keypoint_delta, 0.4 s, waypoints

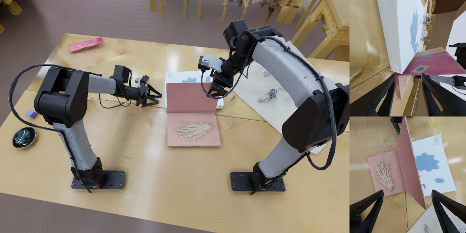R 137 530 410, -41 91 8, 21 1 98, 97. L -86 659 430, 92 38 0, 38 -92 2, 53. Camera 730, -1 89 46, 100 1 0

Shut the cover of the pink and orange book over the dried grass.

R505546464493496495496498503 L500500500502496500498504500
